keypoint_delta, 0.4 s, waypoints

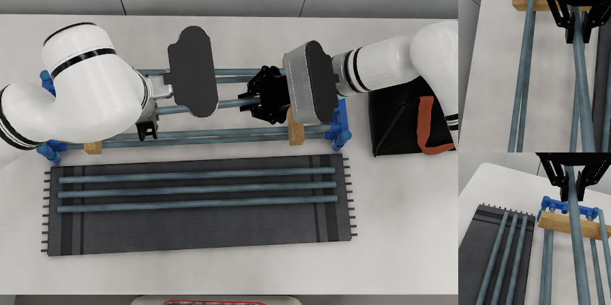R 45 742 276, -66 75 7, -16 -23 96, 12. L -102 693 241, 2 97 24, 15 23 -96, 12. Camera 981, 2 97 25, 100 -2 0

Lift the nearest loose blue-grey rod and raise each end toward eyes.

R476464468553529546563534523 L458527515565485512574490488
